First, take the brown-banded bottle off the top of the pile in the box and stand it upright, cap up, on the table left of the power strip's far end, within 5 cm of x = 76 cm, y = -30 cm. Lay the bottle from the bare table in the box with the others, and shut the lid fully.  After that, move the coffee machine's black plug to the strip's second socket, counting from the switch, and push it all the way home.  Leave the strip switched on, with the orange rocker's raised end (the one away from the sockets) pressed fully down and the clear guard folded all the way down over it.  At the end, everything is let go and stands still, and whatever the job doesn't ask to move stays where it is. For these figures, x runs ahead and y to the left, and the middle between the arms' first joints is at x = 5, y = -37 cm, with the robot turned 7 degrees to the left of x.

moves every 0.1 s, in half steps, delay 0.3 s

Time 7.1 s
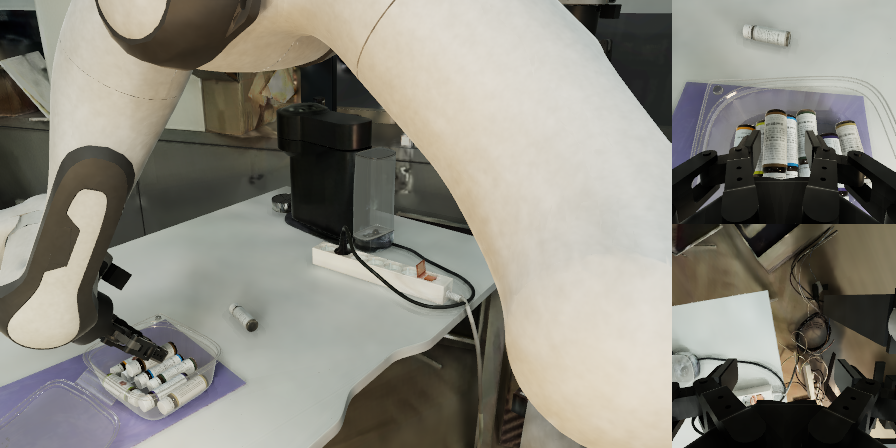C522 R610539521499600502566502425085e690456432 L427622426544575549575498434040e480495358

L490518508
L490516508
L490516508
L492514508
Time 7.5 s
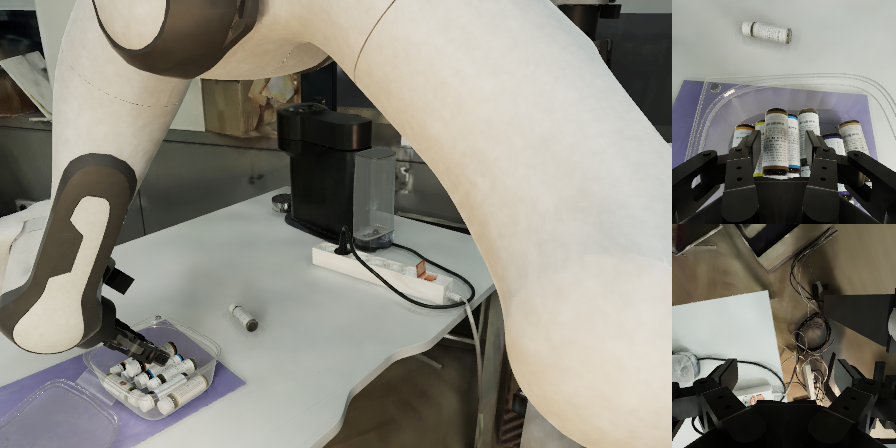C522 R610539521499600502566502425085e690456432 L427624427544575549575498434040e480497358

L495512505
L497506503
L498502498500500500460
L497498497500500500460
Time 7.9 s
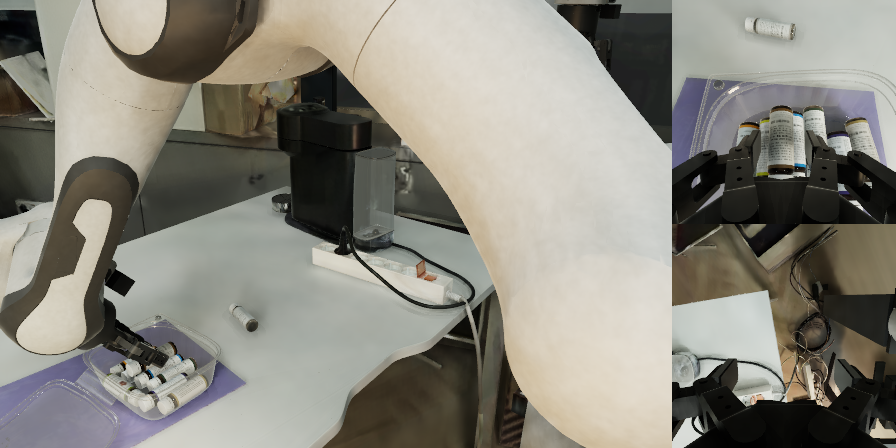C522 R610539521499600502566502425085e690456432 L426625428543576549576500434040e480498359

L499496496500500500463
L503502493500500500477
L505504493498500498478
L505504493498500498479
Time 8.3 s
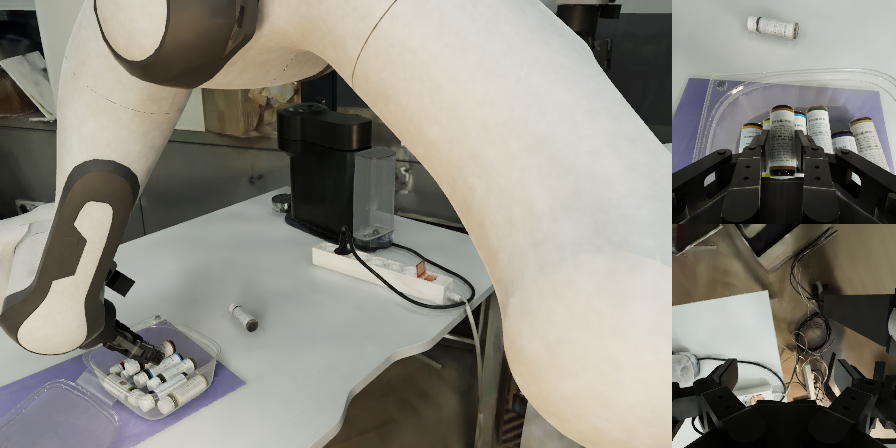C522 R610539521499600502566502425085e690456432 L425625429542576549575500434022e480498359

L505504495498500498479
L505502495
L505502495
L505502495
L505502495
L505490495
L505476495
L503444495
L503412495
L510384506501504506490
L518362517503510512490
L534380531503520522490
L546406539503530530490
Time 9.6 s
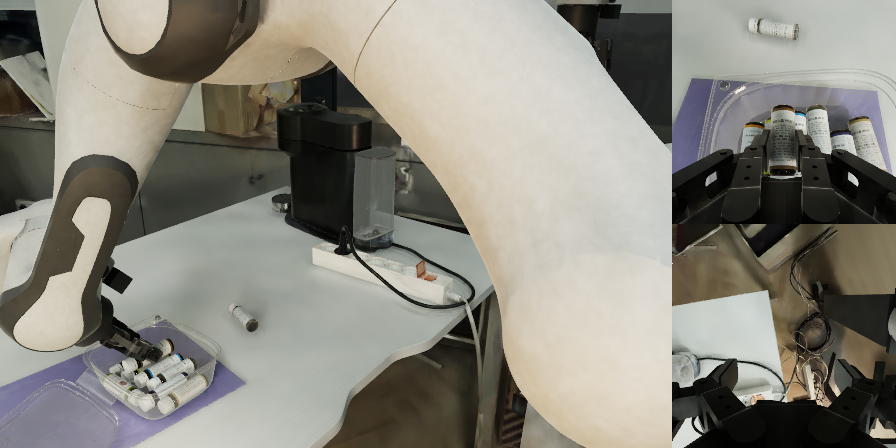C522 R610539521499600502566502425085e690456432 L424623429542577549575501434021e481496359

L549438545502536538490
L549458546503538542490
L548468549505538542490
L543468548505538542490
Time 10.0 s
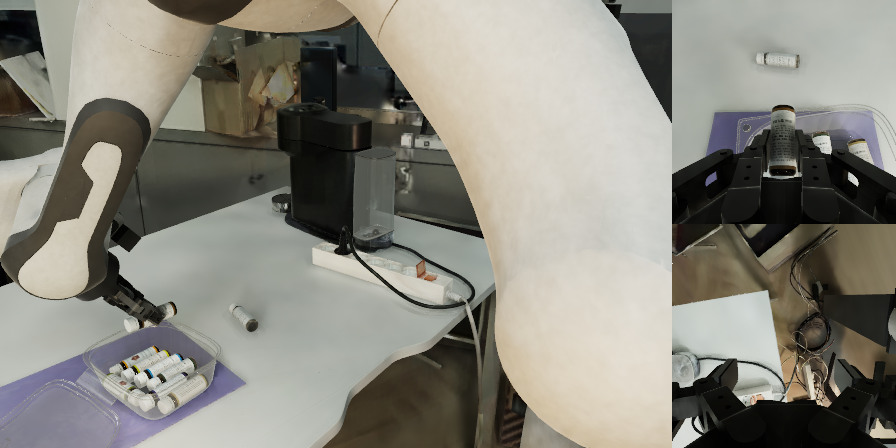C522 R610539521499600502566502425085e690456432 L427609435538579548569510429021e486487359

L541464548507538541490
L539460549508540543490
L539458549508540543490
L539456549508540543490
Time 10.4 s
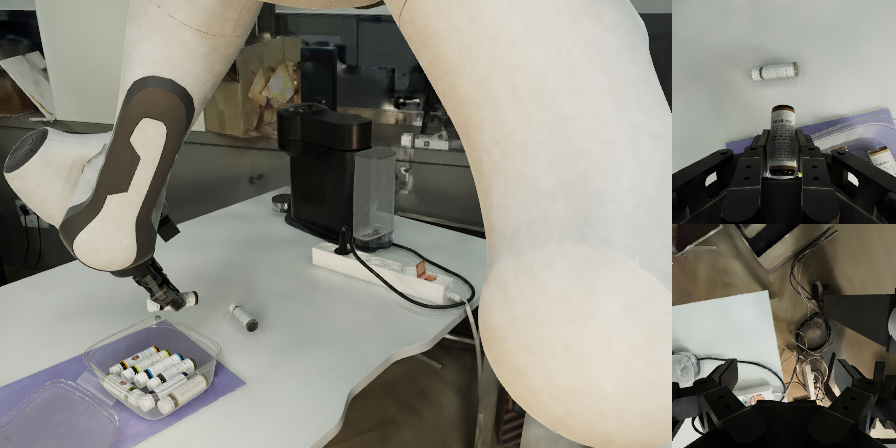C522 R610539521499600502566502425085e690456432 L433608443529585544552524418021e493483363

L540458551507538541490
L540460551507538541490
L538462553507538541490
L538466553507540541490
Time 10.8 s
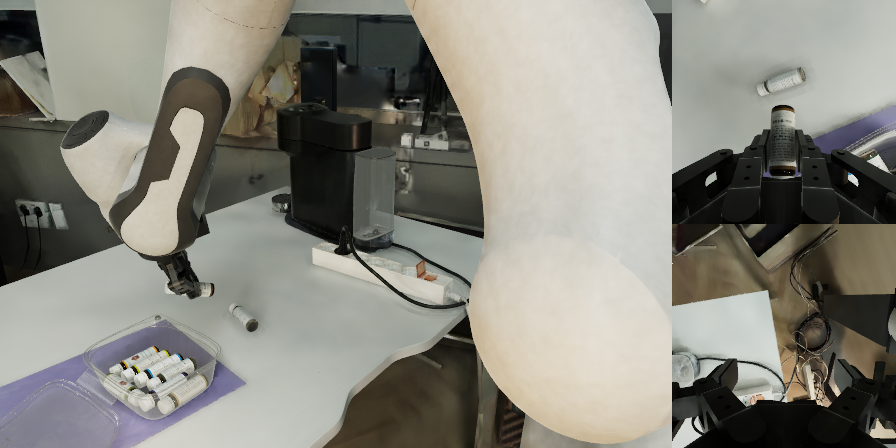C522 R610539521499600502566502425085e690456432 L438607452519588543530536412021e498482365

L538468553508540543490
L537470555508540543490
L537472557508538543490
L536476560507538541490
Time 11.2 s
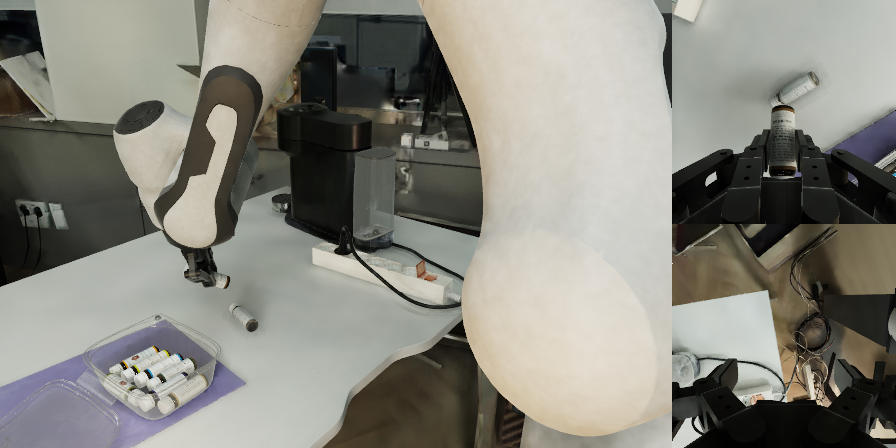C522 R610539521499600502566502425085e690456432 L444606460508590543506543410021e502481368

L534482562507538541490
L531490565507538541490
L529498567509538543490
L530502571509538543490
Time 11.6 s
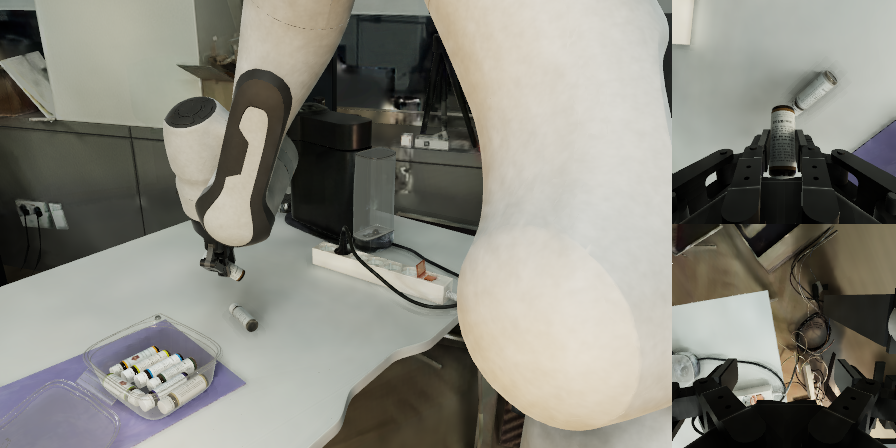C522 R610539521499600502566502425085e690456432 L450605468498589546481544413021e506481371

L529504574509538543490
L527504578511538541490
L524502583513538540490
L521500587513538540490
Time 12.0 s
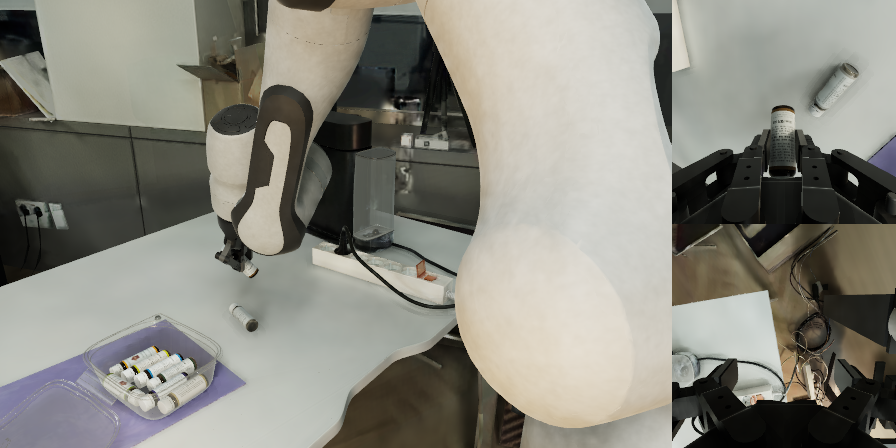C522 R610539521499600502566502425085e690456432 L456607475488586549456540420021e507484374

L518502590515538540490
L516502591515536540490
L518502592515536542490
L520500592515536542490
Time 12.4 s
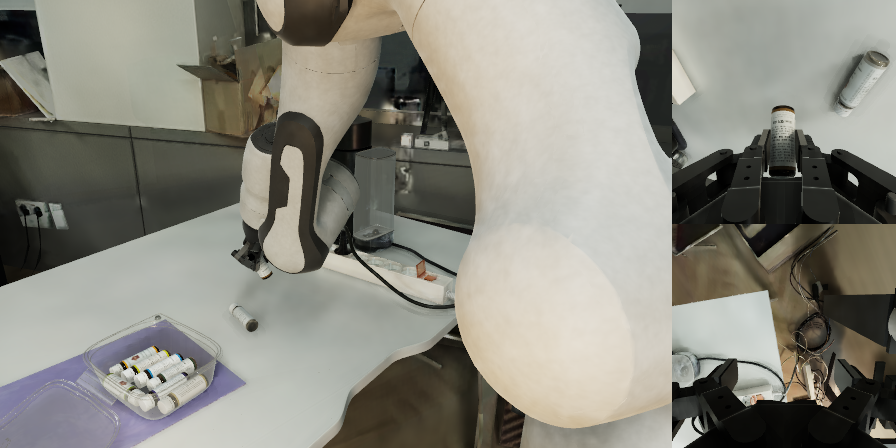C522 R610539521499600502566502425085e690456432 L462611483481582554434530431021e506491378

L523500595517536541490
L523496593517536539490
L513490577515526530490e519552529
L507492568513520524490e522548526
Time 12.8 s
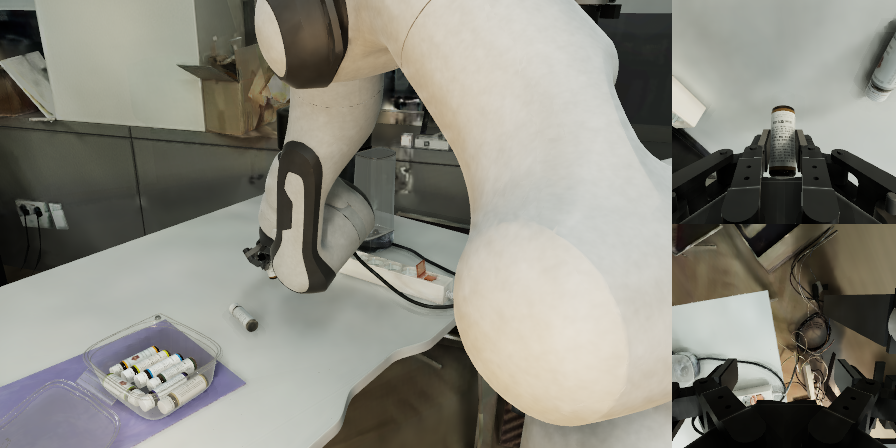C522 R610539521499600502566502425085e690456432 L467616491476576560418517446021e506499382

L499492560513514520490
L502490555512512516490
L506490554513512513490
L505488550514510509490
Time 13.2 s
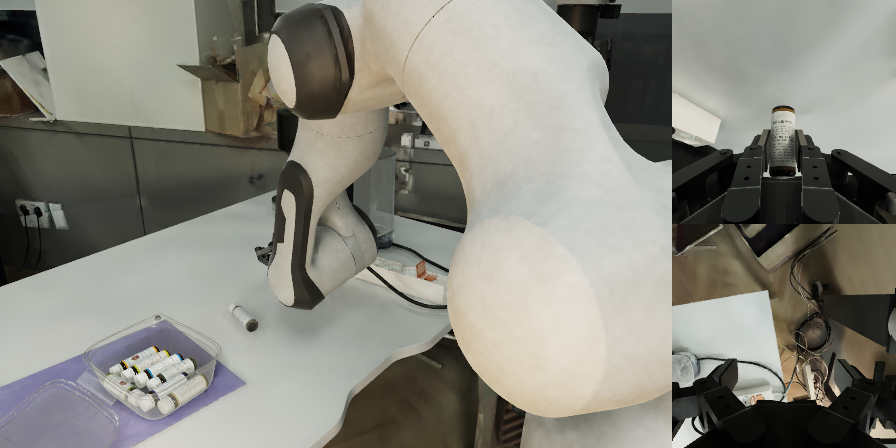C522 R610539521499600502566502425085e690456432 L470619498475571566409505459021e508507386

L499490543512506508490
L494492536511504506490e508530508
L493490534511504504490
L495490532511502502490
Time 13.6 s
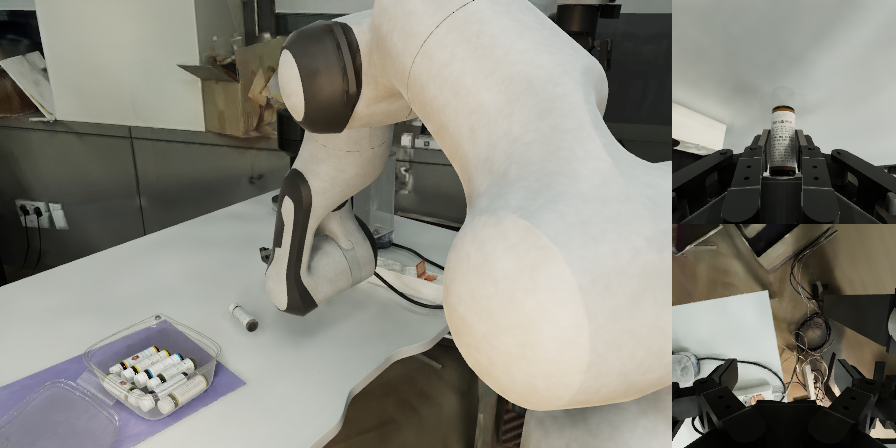C522 R610539521499600502566502425085e690456432 L472622501474568568407500464021e510512389

L495486532510500500490
L497480531510500500490
L499476531512500499490
L499472531512500499490
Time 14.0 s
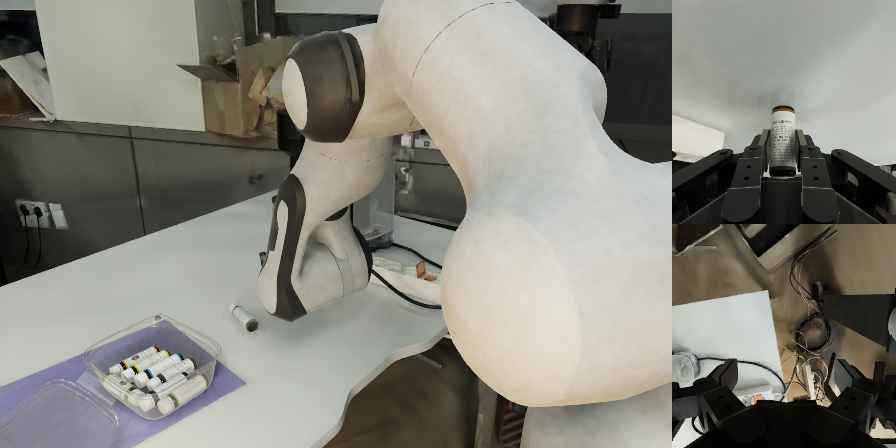C522 R610539521499600502566502425085e690456432 L472625502474568569406498466021e511515390

L498472529510500500490
L496472529510500498490
L497478523508498498490
L495486515506498499490
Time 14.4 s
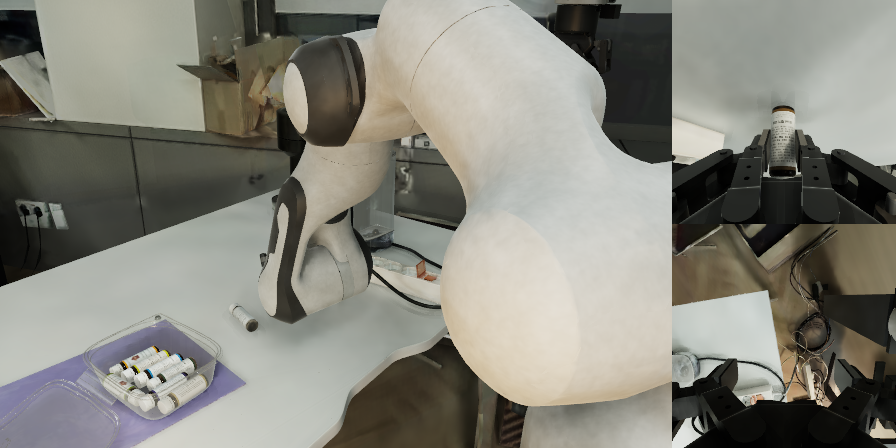C522 R610539521499600502566502425085e690456432 L472625503474567569406498466021e511516390

L497496507
hold
hold
hold
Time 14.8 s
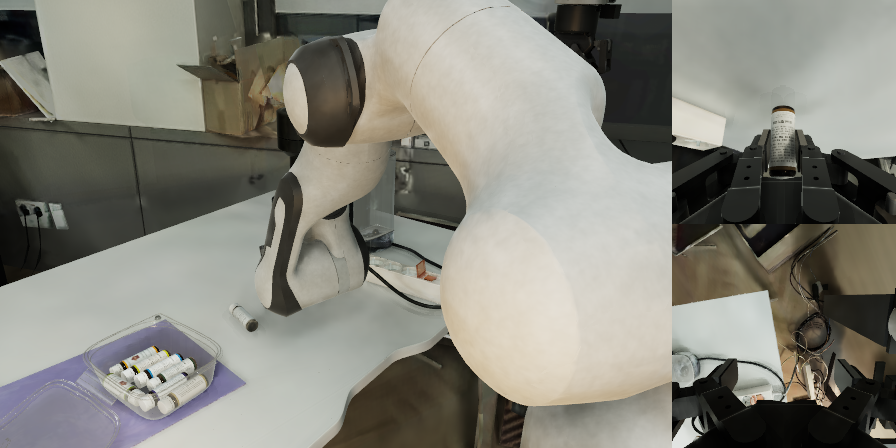C522 R610539521499600502566502425085e690456432 L471622506474565572406500466021e511516390

hold
hold
hold
hold
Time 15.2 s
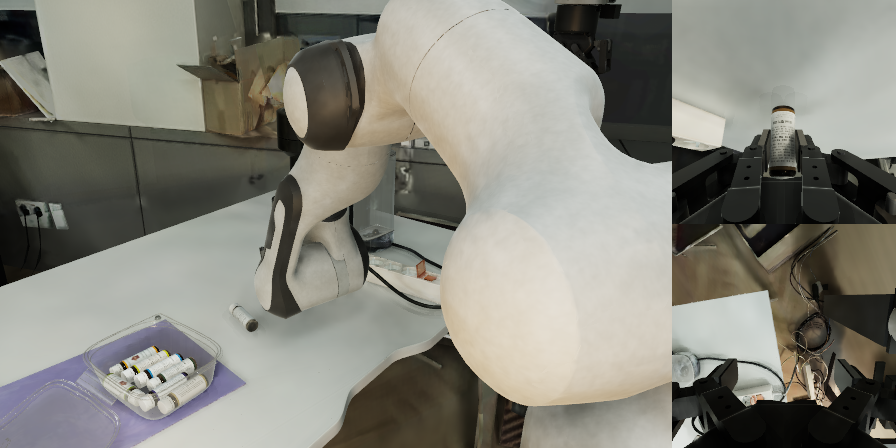C522 R610539521499600502566502425085e690456432 L471622506474564572406500466021e511517390

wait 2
L500506498
L500514500
L500522500
L498528500
L498526502
L498522502
L499514504
L499506504
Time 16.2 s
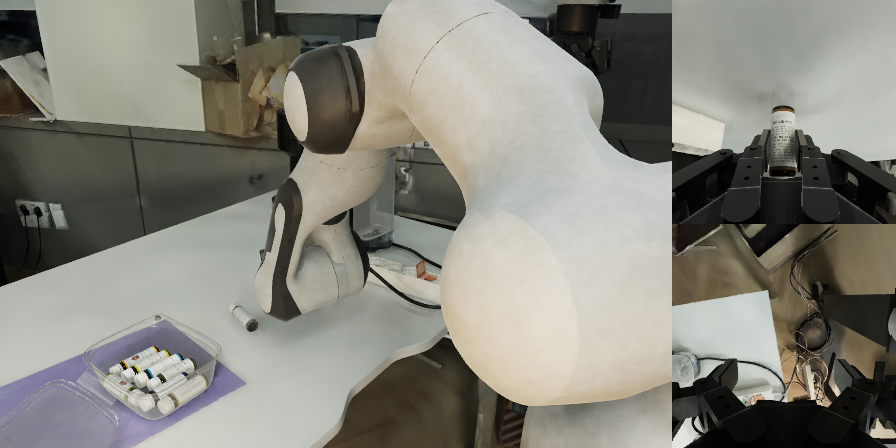C522 R610539521499600502566502425085e690456432 L471624506474565572406500466021e511518390

L499502504
L499502504
L498502502502500500525
L498504502502500500525
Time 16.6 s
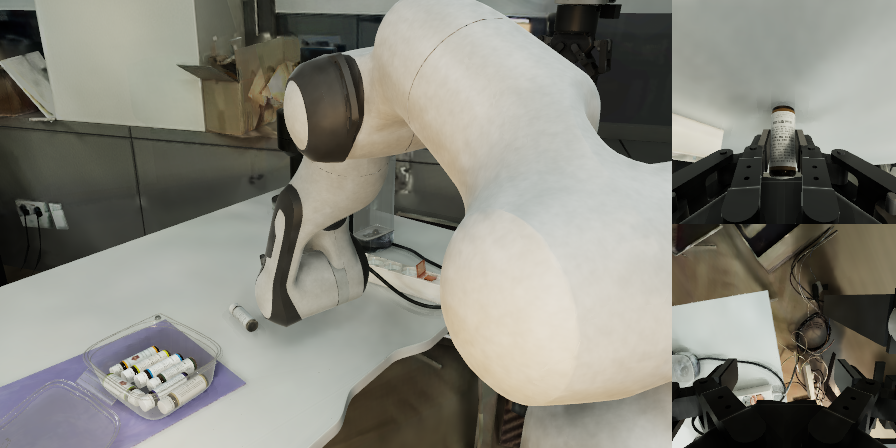C522 R610539521499600502566502425085e690456432 L471626506474565571406500466021e511520390

L498504500502500500525
L498504500500500500516
hold
hold
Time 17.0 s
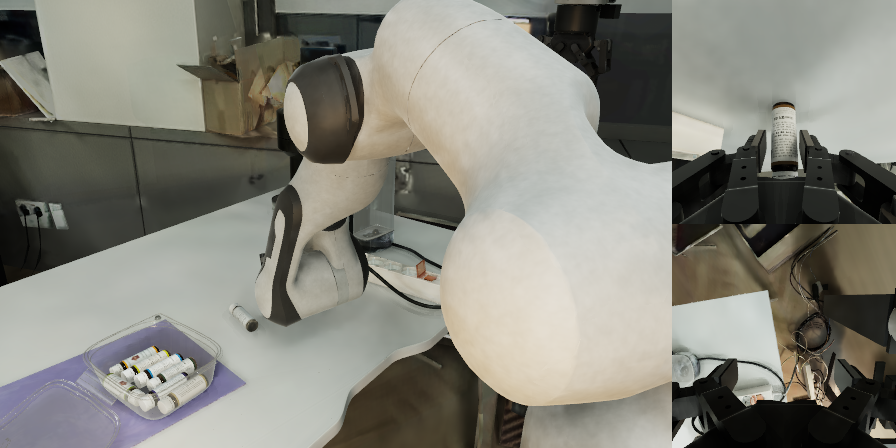C522 R610539521499600502566502425085e690456432 L471626506474564572406500466036e511520390

hold
hold
hold
hold
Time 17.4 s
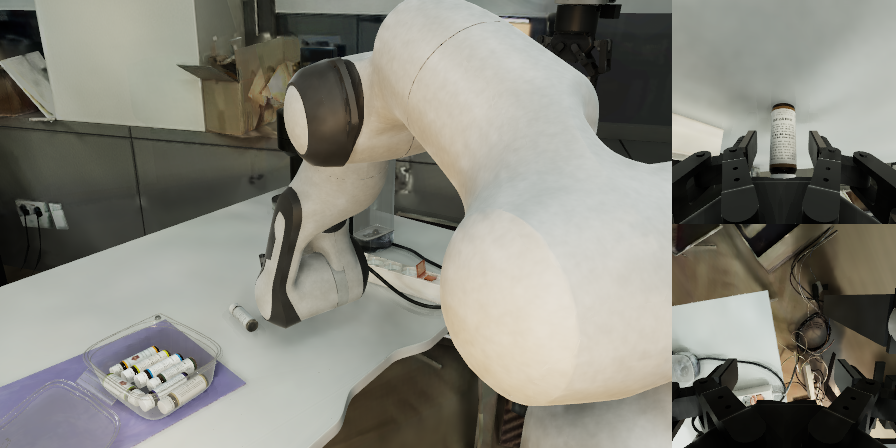C522 R610539521499600502566502425085e690456432 L471627506474564572406500466046e511521391

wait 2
L502492489
L506486480
L514466460
L523448440
L521434418486498493500
L517426400475496487500
L505428401463490482500
L493438401454486477500
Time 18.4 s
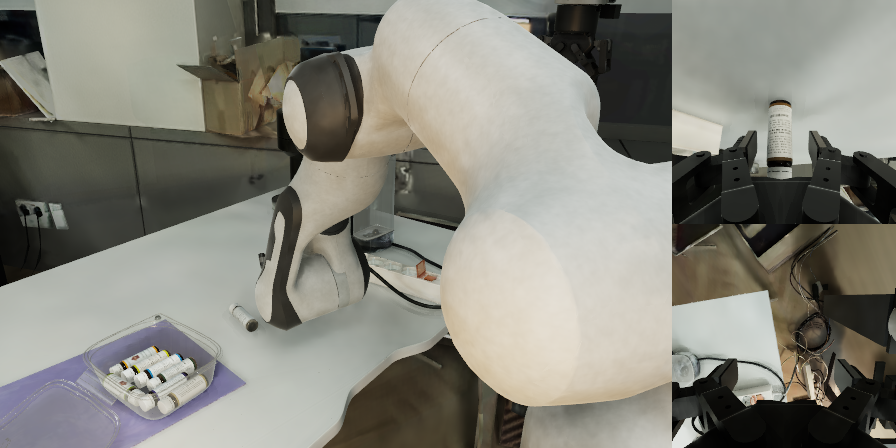C522 R610539521499600502566502425085e690456432 L471625504473563573406500465046e511518390

L485450405452484476500
L484460411452482478500
L487472415452482478500
L491482420454482477500
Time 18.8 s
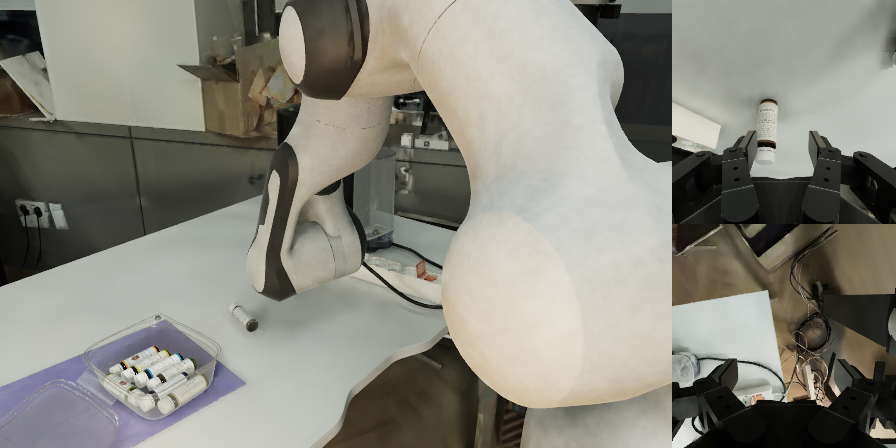C522 R610539521499600502566502425085e690456432 L469617495476575562407501462046e511502386

L493488424456482475500
L491492430458482475500e506466482
L486496438461482474500e495480487
L486498446464484477500
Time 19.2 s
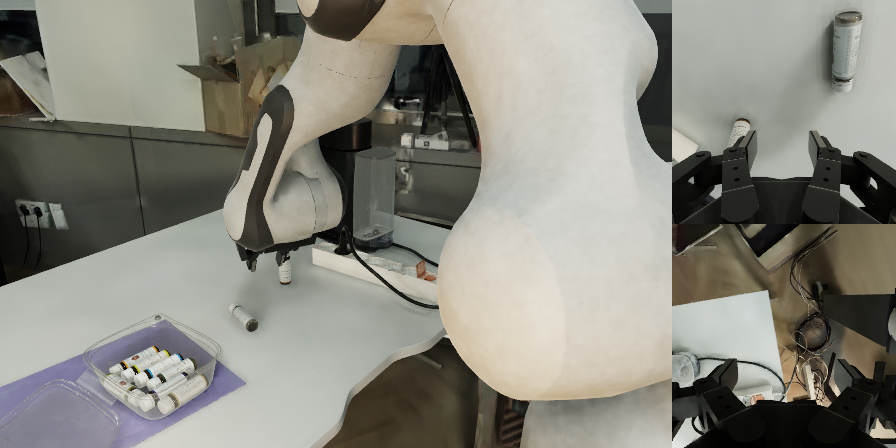C522 R610539521499600502566502425085e690456432 L463614484480590539410500456046e515492383

L489498457471488482500
L492500465476490485495
L496504472480492486495
L497508478483494487495
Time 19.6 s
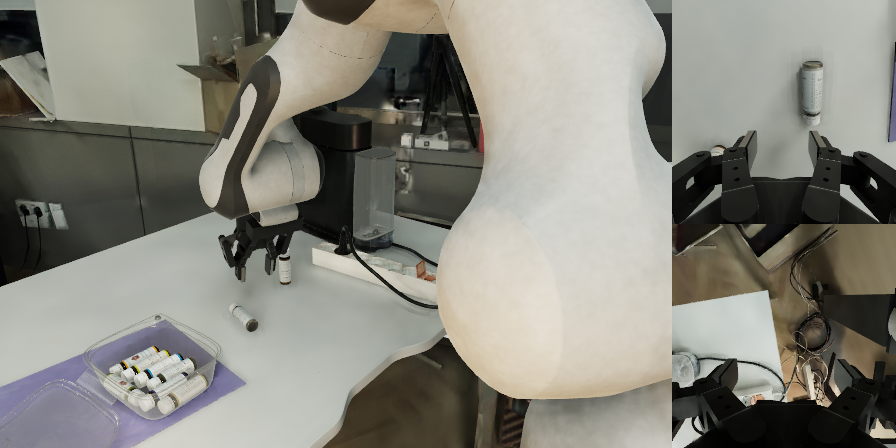C522 R610539521499600502566502425085e690456432 L459615475489598519415500448046e514489381

L496510482485496489500
L497512486486496491500
L502510491489498494500
L502510491490498494500
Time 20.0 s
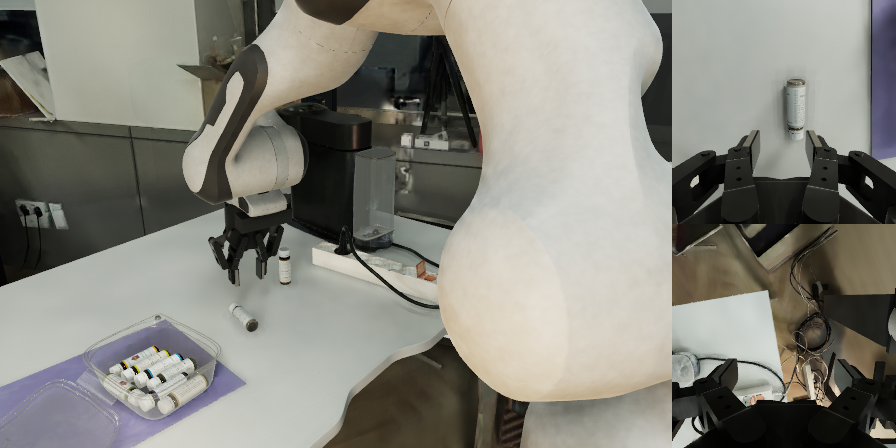C522 R610539521499600502566502425085e690456432 L457614471495599509417501444041e513490381

L502510491488496492500
L504508491490498492500
L503504495493498495500
L506504499
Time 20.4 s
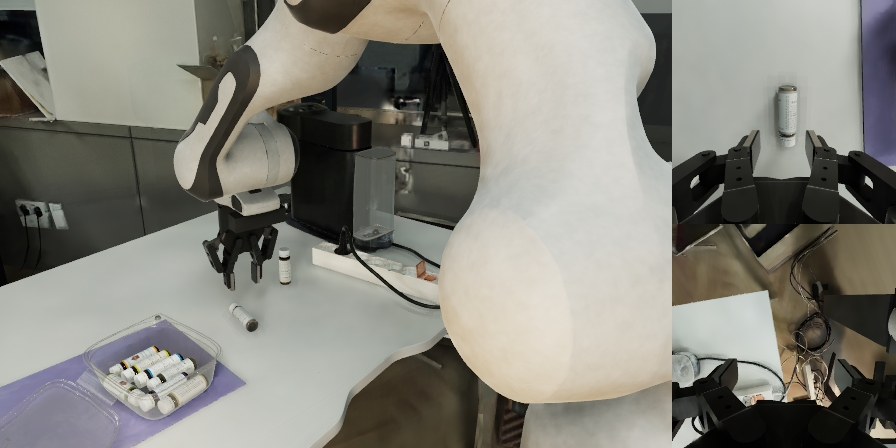C522 R610539521499600502566502425085e690456432 L456615469497600504418500443041e511492381

L510502500
L512502499
L512500499
L513500501
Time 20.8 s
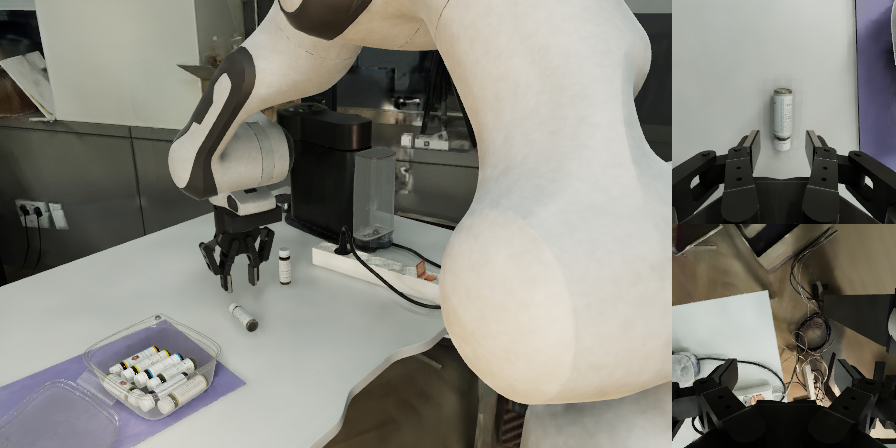C522 R610539521499600502566502425085e690456432 L454616468499600501419500442041e510493381

L511500502
L509502502
L507502503
hold
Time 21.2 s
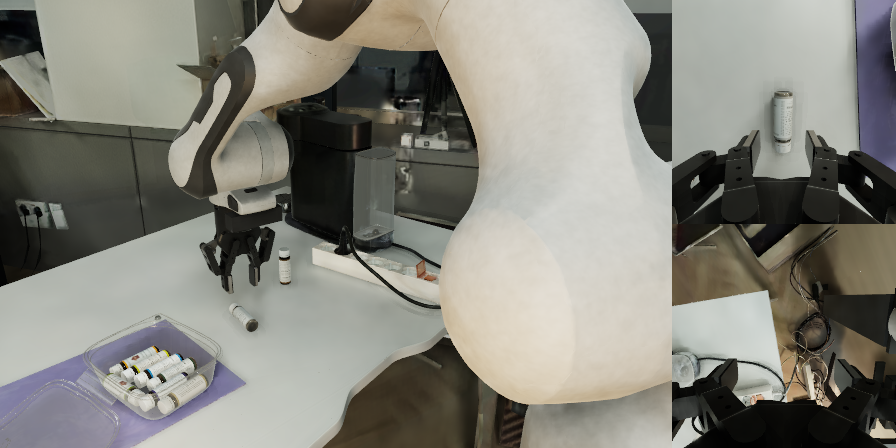C522 R610539521499600502566502425085e690456432 L455616468500600500419500442041e511493382

hold
hold
hold
L500508498
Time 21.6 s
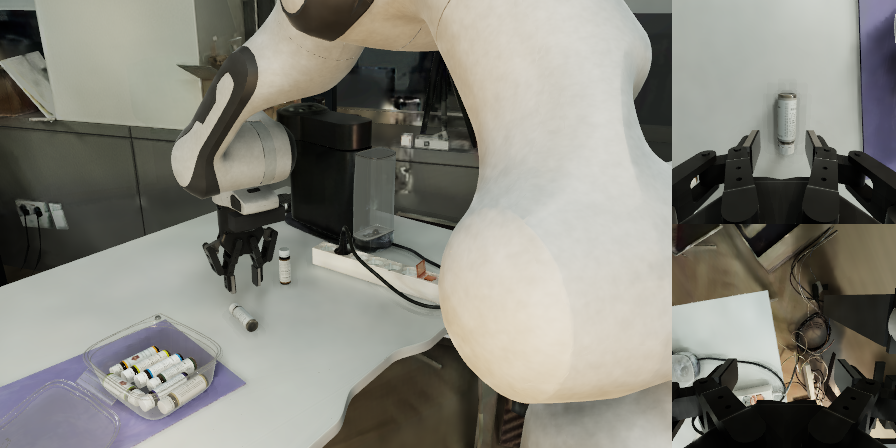C522 R610539521499600502566502425085e690456432 L456616468500600500419500442041e511493382

L499518496
L499542494500502500500
L496560493
L495572495
L491576498504504501500
L493562504504504499500
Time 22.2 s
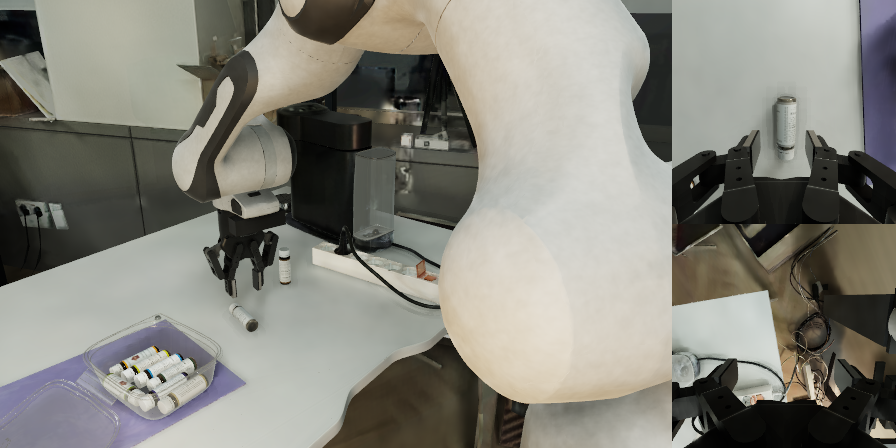C522 R610539521499600502566502425085e690456432 L457619467500600499419499442041e511495382

L491546506506504499500
L492528510506504499500
L490516510506504499500
L492506508506504499500
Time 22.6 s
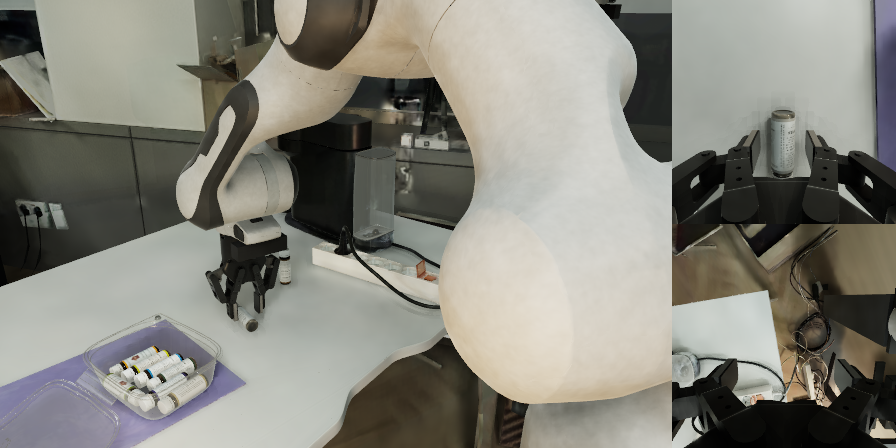C522 R610539521499600502566502425085e690456432 L457630465500600497418498442041e510500385

L493502508506504499500
L493500506506504499500
L493500506506504499500
L495500505506504499500
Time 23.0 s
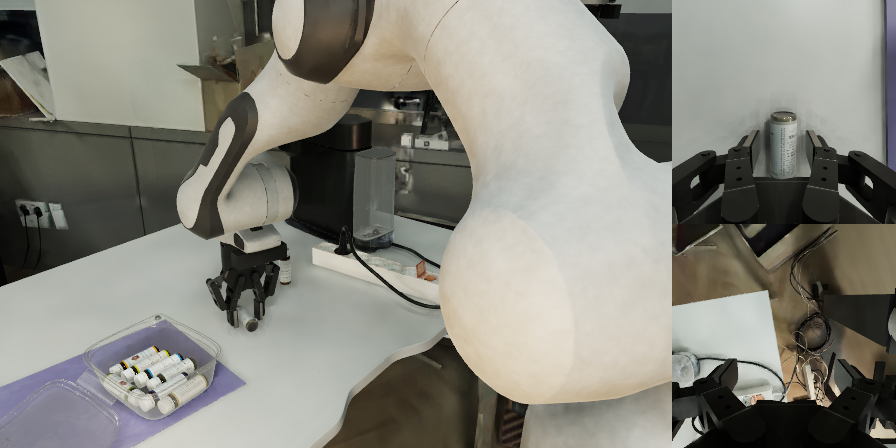C522 R610539521499600502566502425085e690456432 L457633465500600497418498442041e509503385

L495500503506504499500
hold
hold
L504502499502500500460
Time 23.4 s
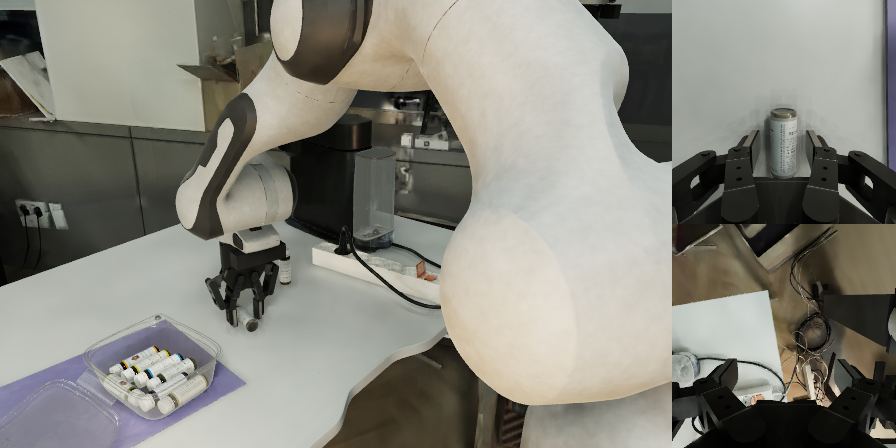C522 R610539521499600502566502425085e690456432 L456633466500600499418499443041e509503385

L506502499500500500460
L506502499500498498462
L505500497500498498476
L503500497500498500479
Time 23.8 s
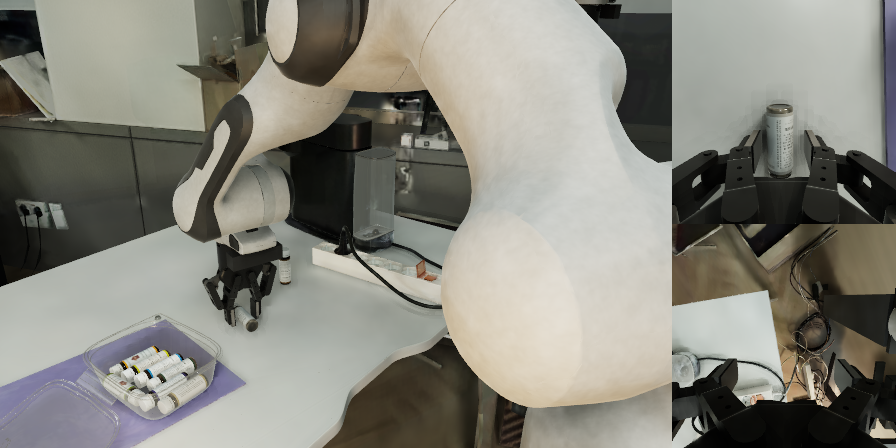C522 R610539521499600502566502425085e690456432 L455633467500600500417500444031e508503385

L503500497500498500479
L503500497500498500479
L503500497
L503500497
L503500497
L503500497
L503486497
L503472497
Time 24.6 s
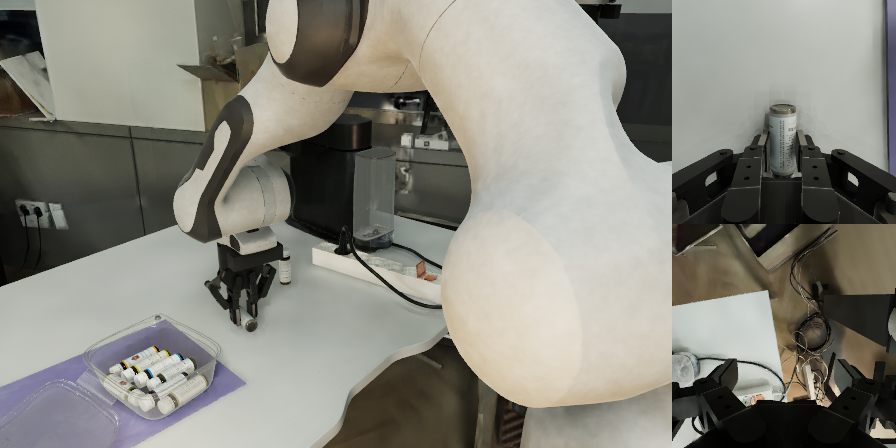C522 R610539521499600502566502425085e690456432 L455633467500600500417500444022e508503385

L503436497
L503398497
L498364492498496500490
L496344482496492499490
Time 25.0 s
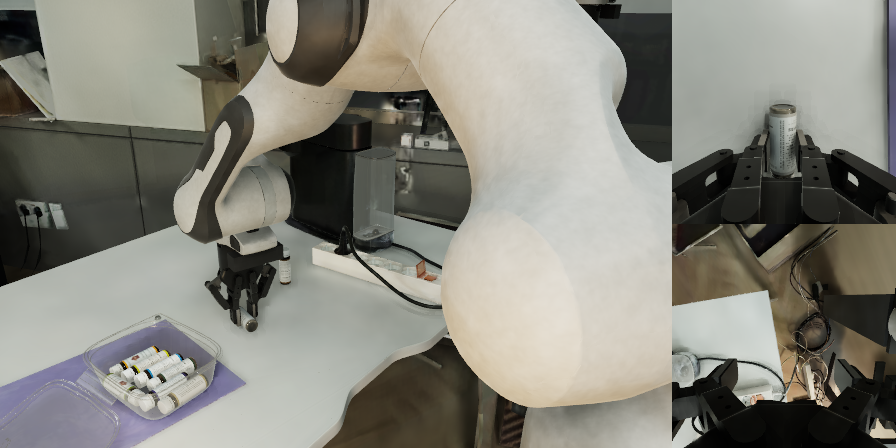C522 R610539521499600502566502425085e690456432 L456632467500600501418500443022e508502385

L489368468496474499490
L482402455496460499490
L478444446496450499490
L475474444496446499490
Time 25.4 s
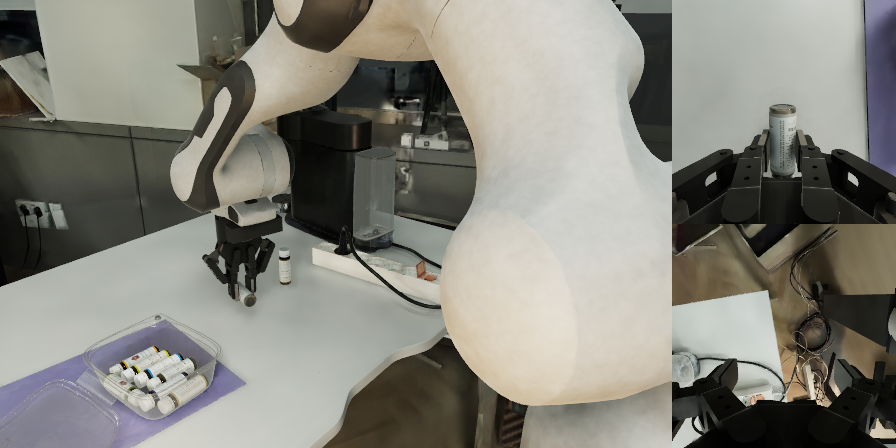C522 R610539521499600502566502425085e690456432 L455618468500600502419501442022e510494382

L476486446496444499490
L475486452496444501490
L472482457498444502490
L473478461498444502490e500476482
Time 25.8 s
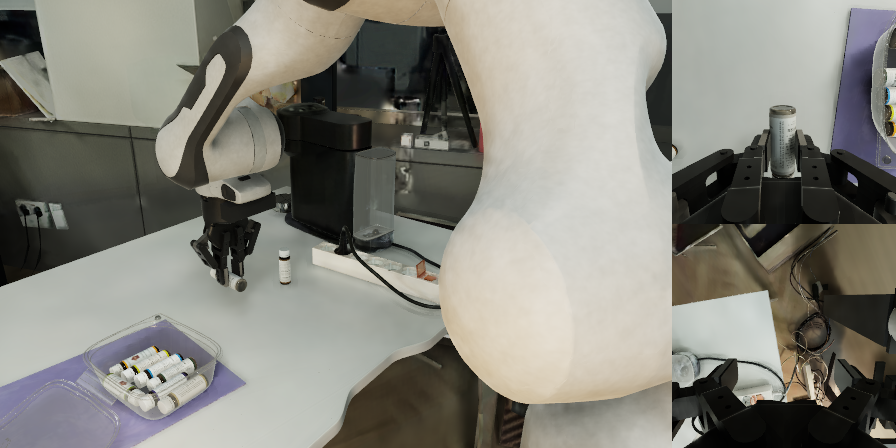C522 R610539521499600502566502425085e690456432 L451610461500600501435501424021e511487378

L473476461498444502490e500474482
L473474461500444502490
L471474459500446502490
L468476458500446502490
